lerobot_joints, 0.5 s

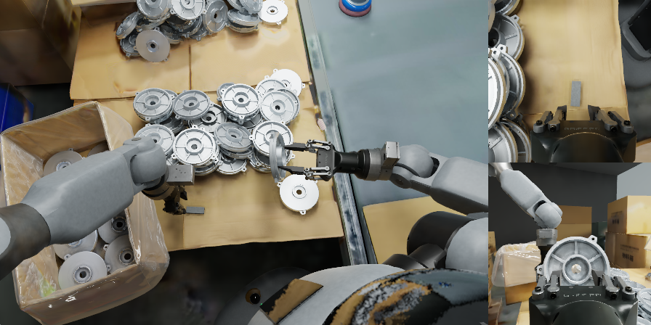R joints 55 -32 -132 117 49 27 -34, 327 -208 240, 66 75 -1, 75 -66 -1, 49. L joints 144 73 -73 -91 -43 16 44, 419 38 61, -9 -12 -99, -82 57 1, 36. Camera 116 54 983, 31 -22 -92, -58 -82 0
{"right_j1.pos": 54.9, "right_j2.pos": -32.4, "right_j3.pos": -131.8, "right_j4.pos": 117.3, "right_j5.pos": 49.3, "right_j6.pos": 27.1, "right_j7.pos": -34.0, "right_grip.pos": 48, "left_j1.pos": 144.1, "left_j2.pos": 72.7, "left_j3.pos": -72.9, "left_j4.pos": -90.7, "left_j5.pos": -42.8, "left_j6.pos": 15.6, "left_j7.pos": 43.9, "left_grip.pos": 36}

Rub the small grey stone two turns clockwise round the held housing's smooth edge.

{"right_j1.pos": 55.0, "right_j2.pos": -32.4, "right_j3.pos": -131.7, "right_j4.pos": 117.2, "right_j5.pos": 49.3, "right_j6.pos": 27.2, "right_j7.pos": -34.1, "right_grip.pos": 5, "left_j1.pos": 147.4, "left_j2.pos": 75.4, "left_j3.pos": -73.1, "left_j4.pos": -89.8, "left_j5.pos": -41.7, "left_j6.pos": 16.2, "left_j7.pos": 41.8, "left_grip.pos": 30}
